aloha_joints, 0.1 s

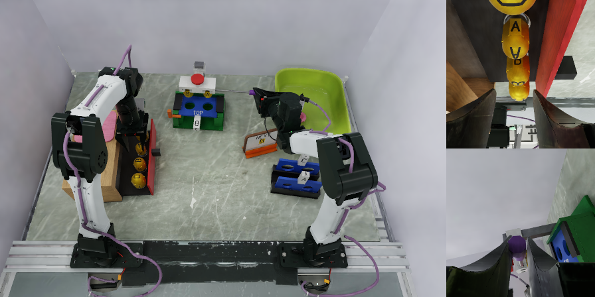R joints 15 105 52 40 3 93, 500 -149 180, 96 20 -21, -22 1 -98, 16. L joints -8 117 99 -80 2 -10, 319 250 108, -15 -2 -99, 6 -100 1, 44. Camera -178 0 946, 51 -3 -86, -1 -100 4
[-0.134, 2.046, 1.731, -1.398, 0.040, -0.183, 0.49, 0.257, 1.834, 0.913, 0.695, 0.044, 1.631, 0.18]

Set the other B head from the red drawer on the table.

[-0.132, 1.942, 1.634, -1.382, 0.070, -0.185, 0.49, 0.257, 1.834, 0.913, 0.695, 0.044, 1.631, 0.10]
